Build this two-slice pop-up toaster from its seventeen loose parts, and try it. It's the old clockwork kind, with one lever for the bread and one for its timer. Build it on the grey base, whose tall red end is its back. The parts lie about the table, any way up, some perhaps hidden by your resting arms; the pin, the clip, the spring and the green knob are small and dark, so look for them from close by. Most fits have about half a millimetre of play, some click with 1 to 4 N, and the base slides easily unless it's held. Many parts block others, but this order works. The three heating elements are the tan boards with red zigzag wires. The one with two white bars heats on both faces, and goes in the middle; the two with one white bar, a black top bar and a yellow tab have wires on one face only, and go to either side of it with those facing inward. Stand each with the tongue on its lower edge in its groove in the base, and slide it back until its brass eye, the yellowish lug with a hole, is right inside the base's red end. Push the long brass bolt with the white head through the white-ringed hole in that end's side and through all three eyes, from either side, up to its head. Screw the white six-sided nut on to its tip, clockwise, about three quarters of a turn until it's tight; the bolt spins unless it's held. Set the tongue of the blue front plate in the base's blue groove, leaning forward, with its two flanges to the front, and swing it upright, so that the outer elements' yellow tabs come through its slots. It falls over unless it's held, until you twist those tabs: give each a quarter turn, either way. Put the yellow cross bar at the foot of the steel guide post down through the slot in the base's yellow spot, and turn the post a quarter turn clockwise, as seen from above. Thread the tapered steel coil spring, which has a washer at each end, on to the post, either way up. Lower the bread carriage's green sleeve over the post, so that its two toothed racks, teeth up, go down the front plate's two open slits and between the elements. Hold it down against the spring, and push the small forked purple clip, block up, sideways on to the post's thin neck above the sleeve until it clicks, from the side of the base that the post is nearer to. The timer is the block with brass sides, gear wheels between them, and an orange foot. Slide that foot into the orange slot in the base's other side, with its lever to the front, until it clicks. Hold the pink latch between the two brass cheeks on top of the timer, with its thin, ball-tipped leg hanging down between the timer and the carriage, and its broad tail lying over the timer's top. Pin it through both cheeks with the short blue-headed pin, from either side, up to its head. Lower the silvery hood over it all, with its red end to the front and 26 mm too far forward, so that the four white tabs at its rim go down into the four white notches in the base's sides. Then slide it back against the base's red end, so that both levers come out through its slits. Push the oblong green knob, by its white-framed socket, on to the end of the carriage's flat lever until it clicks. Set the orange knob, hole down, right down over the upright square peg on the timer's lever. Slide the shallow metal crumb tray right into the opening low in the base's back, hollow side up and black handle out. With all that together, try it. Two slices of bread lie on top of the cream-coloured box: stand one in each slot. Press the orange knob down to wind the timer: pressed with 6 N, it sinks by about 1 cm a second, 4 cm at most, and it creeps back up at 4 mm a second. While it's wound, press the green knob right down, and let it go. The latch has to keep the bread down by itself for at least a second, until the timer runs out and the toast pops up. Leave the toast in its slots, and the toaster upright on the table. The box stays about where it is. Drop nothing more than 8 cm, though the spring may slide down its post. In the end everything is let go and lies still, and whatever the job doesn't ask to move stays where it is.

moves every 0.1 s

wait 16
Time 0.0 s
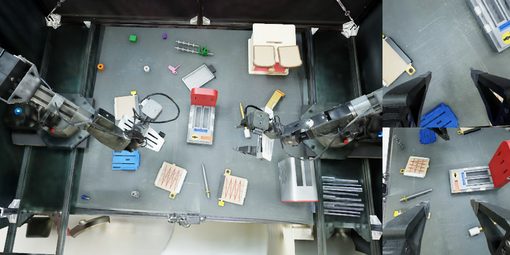C575 R526717300422562505514510599061 L463741313525587542584502446061

R502490507502502499500 L502488492499499500500
R504479513504505498500 L503476484498498500500
R504470526506509492500 L515470460491496501500
R504467536508512486500 L523470441486494502500
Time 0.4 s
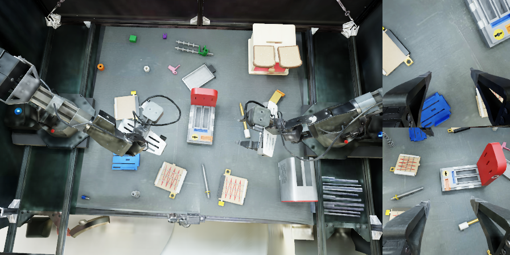C575 R528714304426566512518502598061 L463736308522589540586502449061

R510472540507512477500 L529483428482493503500
R515477538504510470500 L530494422480493504500
R519480525498503466500 L530503421480493505477
R520481515493498466500 L529508423480493506477
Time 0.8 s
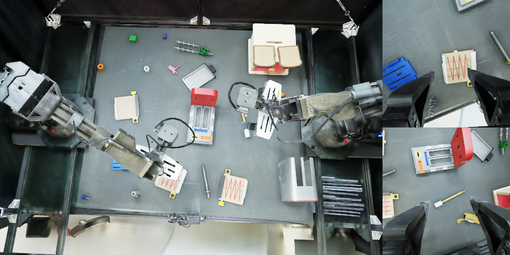C575 R535706318460589523524486596061 L473735279511598519591498458046

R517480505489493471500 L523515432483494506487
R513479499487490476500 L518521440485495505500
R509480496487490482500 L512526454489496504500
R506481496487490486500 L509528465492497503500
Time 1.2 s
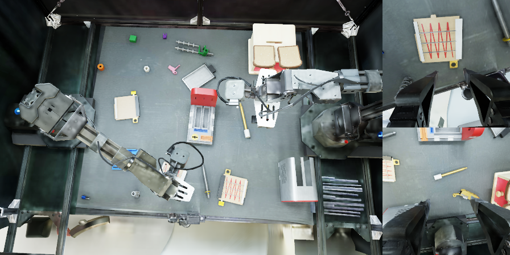C575 R540701317488599506508495600061 L478746262502600505593500463039

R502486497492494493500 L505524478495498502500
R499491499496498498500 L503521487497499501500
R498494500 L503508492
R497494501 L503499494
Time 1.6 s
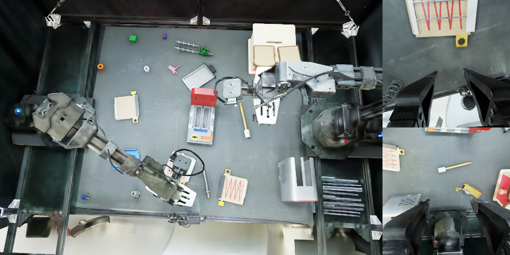C575 R541700317494600500505500600061 L478754258498600503593503464039

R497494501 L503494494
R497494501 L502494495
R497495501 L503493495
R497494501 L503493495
